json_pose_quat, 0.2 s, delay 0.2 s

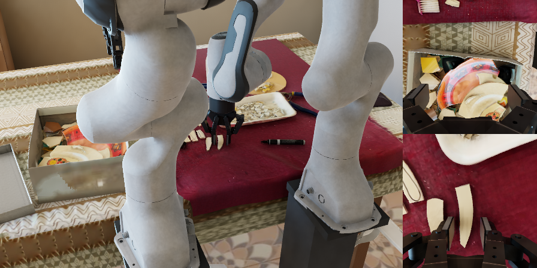R 307 -52 23, 0 0 -100, -41 -91 0, 30. L 328 234 317, 0 -1 -100, -100 0 0, 85. Camera -778 377 807, 79 -27 -55, -32 -95 0
{"right": {"position": [0.307, -0.052, 0.023], "rotation": [0.001, -0.978, 0.209, 0.001], "gripper": 0.030}, "left": {"position": [0.328, 0.234, 0.317], "rotation": [0.002, 0.708, -0.706, 0.005], "gripper": 0.085}}

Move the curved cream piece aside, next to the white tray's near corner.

{"right": {"rotation": [0.001, -0.978, 0.208, 0.001], "gripper": 0.019}}
